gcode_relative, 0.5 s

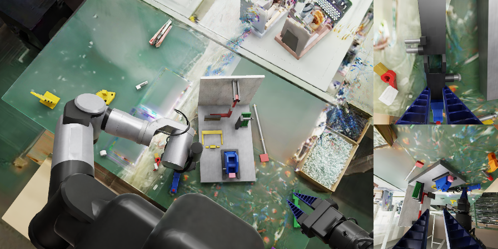R 319 -225 208, 25 65 -72, -96 23 -12, 27. L 233 133 22, -5 -1 -100, 35 -94 0, 22. Camera 118 25 1130, 24 15 -96, 53 -85 0

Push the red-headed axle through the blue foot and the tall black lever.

T1 G91 G1 X0.0 Y0.0 Z0.0 A0.0 B0.0 C0.0 S28.2
T2 G91 G1 X0.8 Y0.3 Z0.4 A0.0 B-0.2 C-0.1 S42.2
